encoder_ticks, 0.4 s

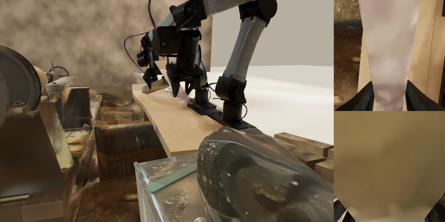R joints -49 103 72 -79 -13 29, 184 -298 108, -5 41 -91, -99 -16 -2, 74. L joints 12 69 50 -75 23 96, 172 114 143, 1 -39 -92, -99 -11 4, 37. Camera 356 782 263, -19 -95 -25, -98 20 -1
1489,3221,2863,1147,1896,2374,74,2184,2838,2614,1200,2306,3138,37

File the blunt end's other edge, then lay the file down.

1489,3221,2863,1147,1896,2374,34,2028,2816,2579,1285,2398,2957,0
